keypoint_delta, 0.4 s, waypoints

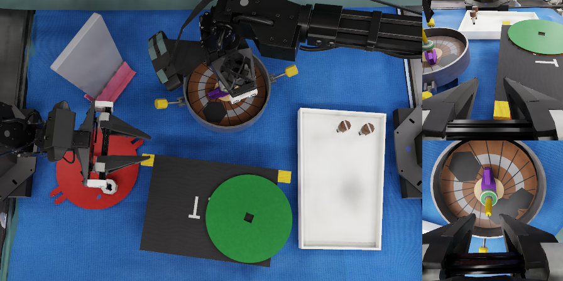R 18 648 267, 1 100 0, -36 0 93, 29. L -134 666 133, 97 23 -2, -3 1 -100, 30. Camera 792, -2 98 21, 100 2 0

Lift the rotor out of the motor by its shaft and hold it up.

R502495501498501504501501496 L522513505507443509505444500
